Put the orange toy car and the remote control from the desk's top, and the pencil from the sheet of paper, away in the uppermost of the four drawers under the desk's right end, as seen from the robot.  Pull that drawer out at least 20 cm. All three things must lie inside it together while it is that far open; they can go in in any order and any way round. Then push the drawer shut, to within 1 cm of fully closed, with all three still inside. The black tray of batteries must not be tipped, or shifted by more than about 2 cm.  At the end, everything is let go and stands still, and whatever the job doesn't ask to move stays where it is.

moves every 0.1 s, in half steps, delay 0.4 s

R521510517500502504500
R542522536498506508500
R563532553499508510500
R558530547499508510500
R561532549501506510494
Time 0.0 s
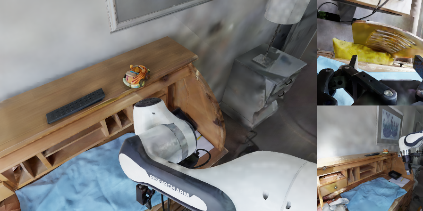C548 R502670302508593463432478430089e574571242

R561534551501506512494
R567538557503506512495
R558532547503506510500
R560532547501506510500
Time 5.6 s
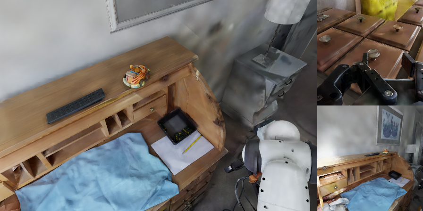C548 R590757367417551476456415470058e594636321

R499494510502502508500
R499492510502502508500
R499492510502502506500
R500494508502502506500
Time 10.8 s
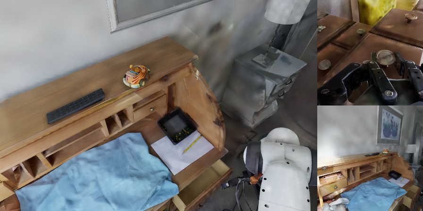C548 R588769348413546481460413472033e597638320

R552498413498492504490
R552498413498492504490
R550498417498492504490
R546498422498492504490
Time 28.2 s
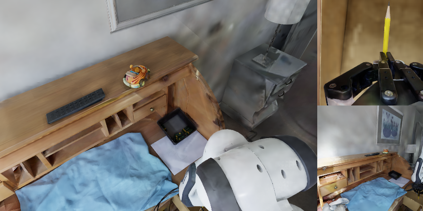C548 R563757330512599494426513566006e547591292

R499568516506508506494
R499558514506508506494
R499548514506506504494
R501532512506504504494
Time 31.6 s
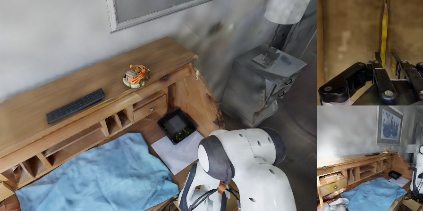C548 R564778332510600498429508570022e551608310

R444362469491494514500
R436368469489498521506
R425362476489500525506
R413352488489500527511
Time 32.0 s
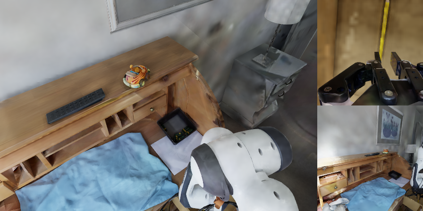C548 R562759334512599497424511565029e547594296

R412346496491500526506
R422344508495500522510
R431342520497500518505
R443344531501500512510
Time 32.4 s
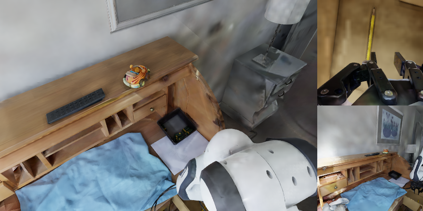C548 R553744335504600494422507563036e551582280

R450346539500500508505
R458350546502500504509
R462352550504498502500
R465356554504498500510
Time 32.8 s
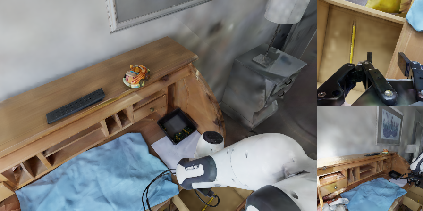C548 R540723340494600494421499561047e563574266

R469356556504498498506
R471358558504498496509
R473358559504498494505
R473360561504500494509
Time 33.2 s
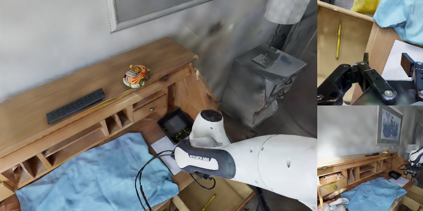C548 R531701349489599496419493559057e571572257

R473362563504500494505
R473366567506500494508
R469370570506500494500
R464376574504500494517
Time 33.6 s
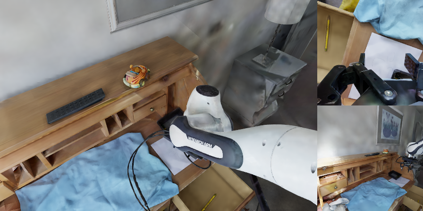C548 R523680359487599499418489556068e573572255

R458380578504500496513
R450384583504500496512
R446388587504500498500
R443394591506498498500
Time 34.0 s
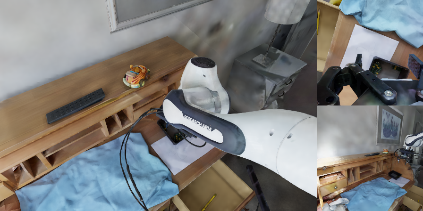C548 R516659368485599504416485552076e571572256

R441396593506498500500
R437400595506496500500
R433404598508496500500
R429408602508496502500
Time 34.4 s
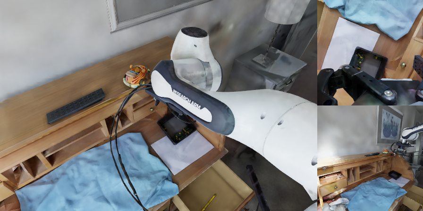C548 R506641379482598509416480550089e564573262

R427414608510498501500
R447436595508498500500
R466456580506500498500
R485474563
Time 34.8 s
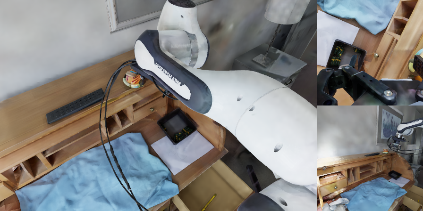C548 R490623392476596514415472545089e553578272

R497480550502502498500
R504484542
R510486534
R513488527
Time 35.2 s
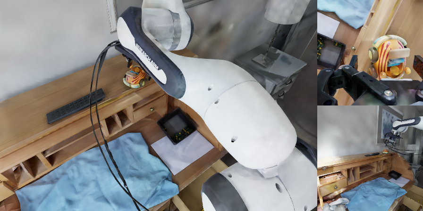C548 R481616400474595518415469542089e546583281

R515490525500504496500
R515492525
R515492523498504498500
R519494521
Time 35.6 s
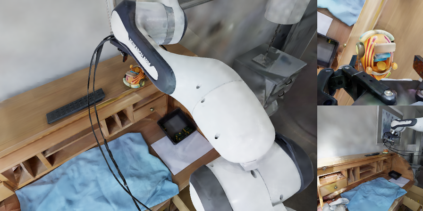C548 R477614404473594519415467540089e542588286

R525498519498506498500
R529502515498506496500
R531502510498506496500
R530502508496506496500
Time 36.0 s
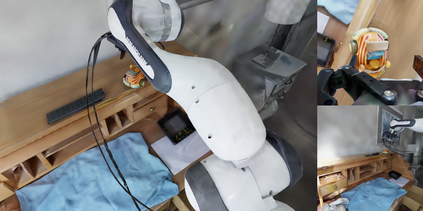C548 R475612406472594520414466539089e541590289

R530502508496506496500
R526502509498506496500
R518502507
R508502502
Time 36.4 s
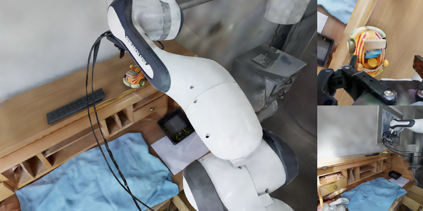C548 R475612406472594520414466539089e541591290

hold
hold
hold
hold
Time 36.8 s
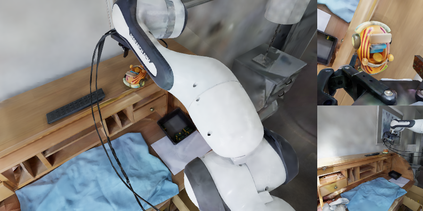C548 R478612408473594519415467541089e541592291

hold
hold
hold
hold
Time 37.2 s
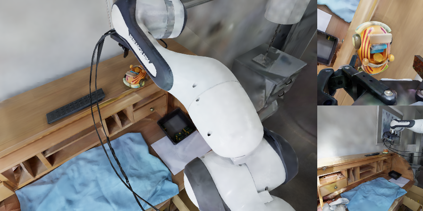C548 R478612408474595520415468542089e541592291

R497524516498498500500
R494550532
R492558540496498502500
R494570534492498500500
R495570526490496499500
R493560516490496501500
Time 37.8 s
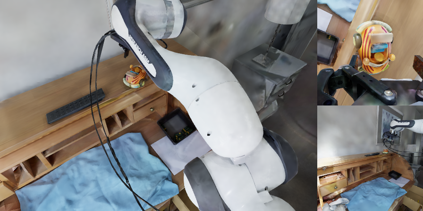C548 R479616409476595518415470543089e540593293

R492548508492496502500
R492532504494496504500
R492520502494496504500
R494510500496496506500
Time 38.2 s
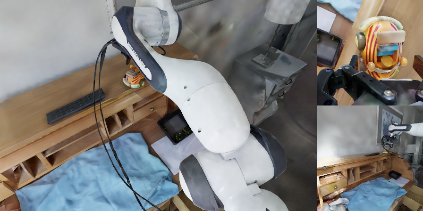C548 R479627412479597514414475545089e539597296

R494506500496496506500
R494502502498496506500
R494500500498496506500
R494500502498496506460
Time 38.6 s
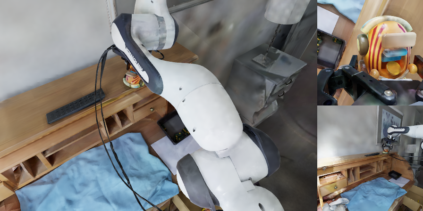C548 R479631412480597513414477545089e538599298

R494500502498496506460
R496500502498496506460
R498500502498496504460
R498502502498498502460
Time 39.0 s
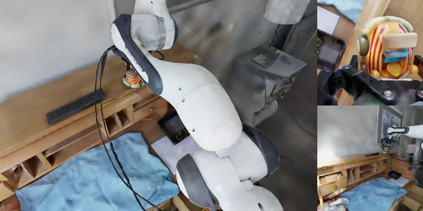C548 R478631412480597512414476545082e538599298

R498502500500498500460
hold
hold
hold
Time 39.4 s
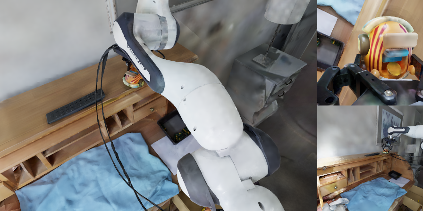C548 R478630412477597511414475544078e539599298

hold
R508482496502500502490
R516462491
R526446469
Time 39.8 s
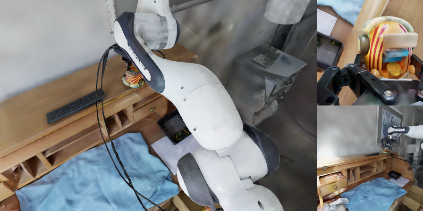C548 R478630412477597511413475543078e539598298

R537430446
R543434434
R541450430
R537468434
R533484444
R530490456500502496490
R526492465
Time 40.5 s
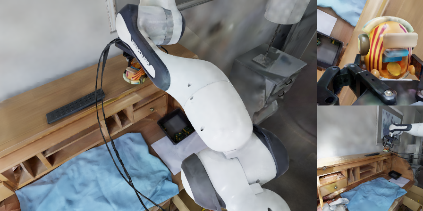C548 R481621407475596512414472543078e541593293

R525490471
R523488473
R523486475504502496490
R521488481
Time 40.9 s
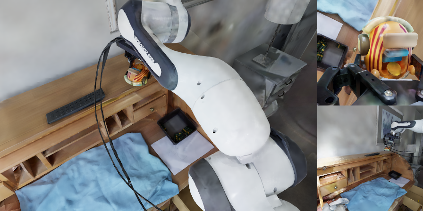C548 R483620402476596510414474543078e543589289

R519490485
R517492489
R515492489
R516492491
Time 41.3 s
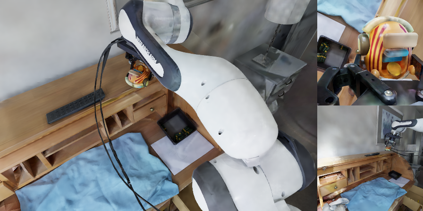C548 R484619399476597509413475543078e544587287

R516492491
R514492491
R510498492
R506504496
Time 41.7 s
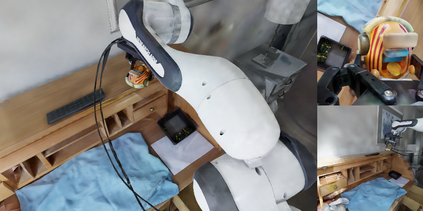C548 R484619399477597509413475543078e545586285

R502508500
R498508502
R496504504
R496500504
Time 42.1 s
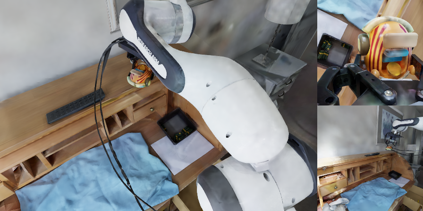C548 R486618398477597511413475543078e546584283

R498496504
R498496504
R498496504
R498496504
